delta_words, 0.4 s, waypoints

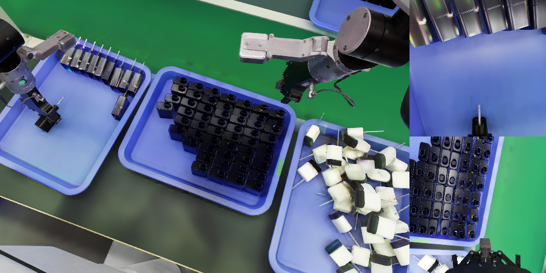R 163 557 322, -24 93 27, 16 -24 96, 0. L -409 723 326, -7 99 -12, 87 0 -49, 23. Camera 763, 0 94 35, 100 0 0

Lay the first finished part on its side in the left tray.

R right 48 down 67 near 60 tipnear 3 ccw 19 tipright 11 L right 0 close 23
